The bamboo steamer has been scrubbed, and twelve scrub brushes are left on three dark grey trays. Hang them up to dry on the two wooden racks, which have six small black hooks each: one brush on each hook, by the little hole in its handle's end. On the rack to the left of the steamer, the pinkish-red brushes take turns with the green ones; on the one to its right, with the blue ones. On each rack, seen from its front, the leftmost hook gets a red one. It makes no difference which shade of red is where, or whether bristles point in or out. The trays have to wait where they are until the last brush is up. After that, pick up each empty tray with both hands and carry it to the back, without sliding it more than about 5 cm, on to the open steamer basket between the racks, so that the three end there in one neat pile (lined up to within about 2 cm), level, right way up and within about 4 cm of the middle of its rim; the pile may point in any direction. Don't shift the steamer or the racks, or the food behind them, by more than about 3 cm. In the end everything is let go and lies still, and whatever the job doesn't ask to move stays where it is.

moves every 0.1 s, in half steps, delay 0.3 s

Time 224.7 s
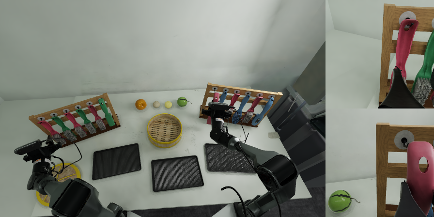C552 R569668394516514598599498484028 L359668341456521587589500545038

R501472498507500501490 L502504497
R501478498
R501484498
R501490498
R500494500
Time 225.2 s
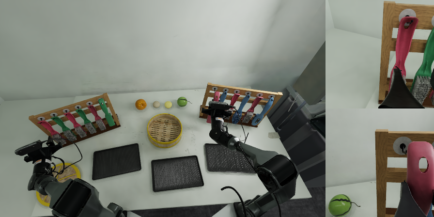C552 R569665394517512598599499483028 L359668340456521587589499546038

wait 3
R498502503
R497502508
R494504511
R492506514
R493514515
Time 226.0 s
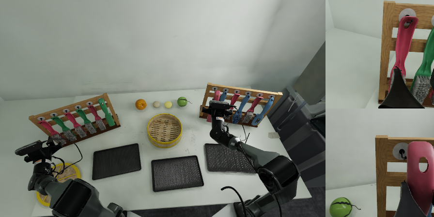C552 R569663394517510598599500483028 L359668340456521587589499546038

R495516516
R495518516
R494518518
R496518518
R498520519
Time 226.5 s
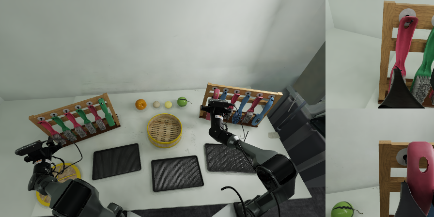C552 R568662396517509598599500483028 L359668340455521587589499546038

R500520516
R499520512
R499518507
R498516506
R499516504
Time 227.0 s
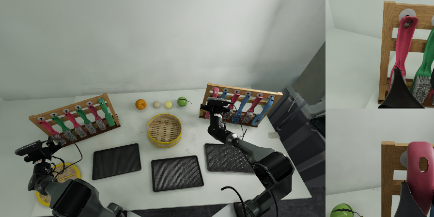C552 R568663399517509598599499483028 L359668340455521587589499546038

R499516504
R499514504
R499510502
R500504500
hold
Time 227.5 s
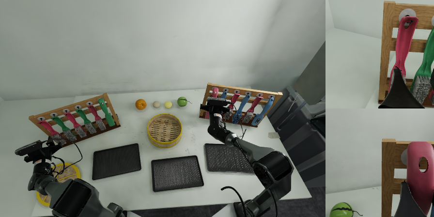C552 R568664399516510598599499484028 L359668340455521587589499546038

hold
R502502501
hold
R502502507
R503502510
R501500511
R500500513
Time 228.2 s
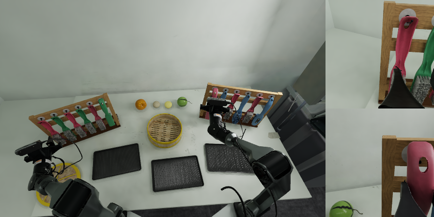C552 R568665400516511598599499484028 L359668340455521587589499546038

R502502514
R503506515
R501504511
R502506507
R503510502
